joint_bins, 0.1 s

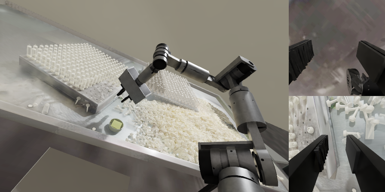R joints 81 25 -38 -93 85 78 125, 734 -439 94, 44 -10 -89, -87 -29 -40, 30. L joints 70 101 -101 -79 12 44 -17, 447 445 -427, 31 0 -95, -3 -100 -1, 72. Base. Head -46 41. Camera 322 -22 478, 50 -71 -49, -59 -69 41

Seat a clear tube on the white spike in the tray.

123 115 131 135 142 123 149 102 128 128 128 128 128 128 128 255 128 128 128 128 128
